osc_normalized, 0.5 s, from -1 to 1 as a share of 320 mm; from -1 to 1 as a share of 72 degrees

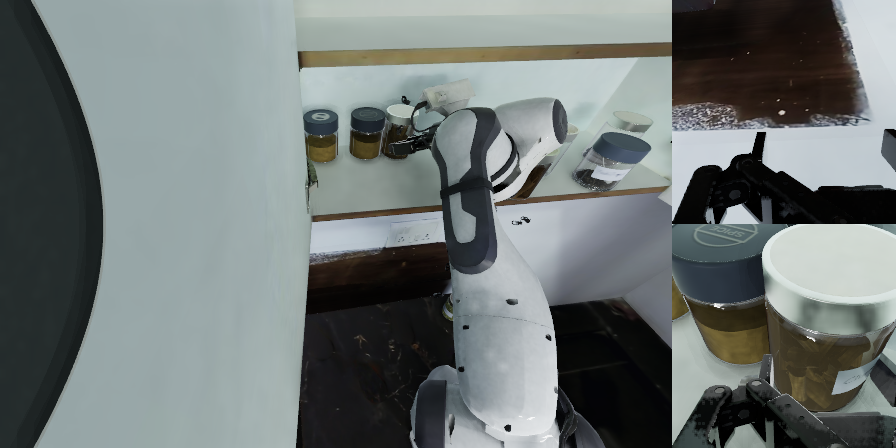R 541 -169 741, 73 46 -50, 53 -85 0, 76. L 352 364 395, 47 -2 -88, -2 100 -3, 88. Camera -86 32 1091, 69 -3 -72, -4 -100 0

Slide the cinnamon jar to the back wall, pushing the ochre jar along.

[0.038, 0.079, -0.012, -0.003, 0.000, 0.030, -0.25, 0.000, 0.000, 0.000, 0.000, 0.000, 0.000, -1.00]
